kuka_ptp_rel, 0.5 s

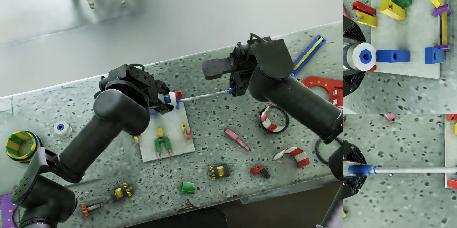R joints -63 -47 68 -90 17 36 85, 510 -285 60, -1 2 -100, 100 5 -1, 18. L joints -52 11 -53 -87 162 -57 75, 499 -61 86, 3 -50 -87, 100 5 1, 43. Camera 148 -13 1018, 31 -5 -95, -17 -99 0

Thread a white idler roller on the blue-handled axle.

R: GRIP(0.0)
L: PTP_REL {A1 1.16, A2 -0.23, A3 0.04, A4 1.41, A5 0.17, A6 1.76, A7 -1.45}
L: GRIP(0.0)
